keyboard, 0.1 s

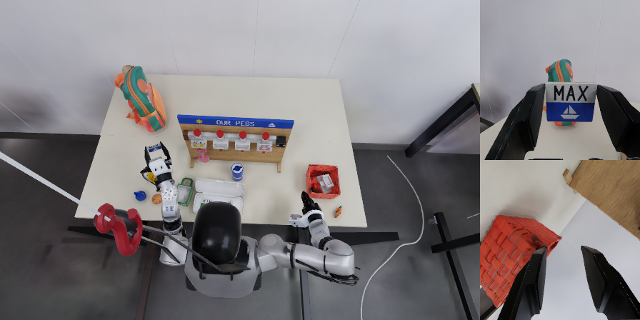R 264 962 339, -8 42 91, -58 -76 30, 31. L -297 811 466, -37 -23 90, 92 0 38, 47. Camera 1069, 1 89 46, 100 -1 0

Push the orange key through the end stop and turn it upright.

R> d4 f3 s5 k1 l2 x1 L> x45
